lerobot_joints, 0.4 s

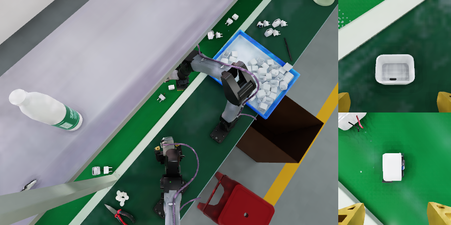R joints -8 102 68 -48 -13 -56, 346 -245 53, 17 20 -97, 75 -66 0, 53. L joints -51 48 12 -11 -8 -8, 169 57 45, 54 -44 -71, -64 -77 -1, 75. Camera 108 115 1001, 17 -20 -96, -77 -63 0
{"right_j1.pos": -8.1, "right_j2.pos": 101.7, "right_j3.pos": 67.9, "right_j4.pos": -47.8, "right_j5.pos": -12.6, "right_j6.pos": -56.3, "right_grip.pos": 57, "left_j1.pos": -51.3, "left_j2.pos": 47.7, "left_j3.pos": 12.4, "left_j4.pos": -10.9, "left_j5.pos": -8.4, "left_j6.pos": -8.2, "left_grip.pos": 80}

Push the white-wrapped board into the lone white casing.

{"right_j1.pos": -6.7, "right_j2.pos": 105.4, "right_j3.pos": 65.5, "right_j4.pos": -40.9, "right_j5.pos": -12.4, "right_j6.pos": -55.0, "right_grip.pos": 56, "left_j1.pos": -50.8, "left_j2.pos": 59.8, "left_j3.pos": 11.7, "left_j4.pos": 5.7, "left_j5.pos": -8.1, "left_j6.pos": -7.7, "left_grip.pos": 80}
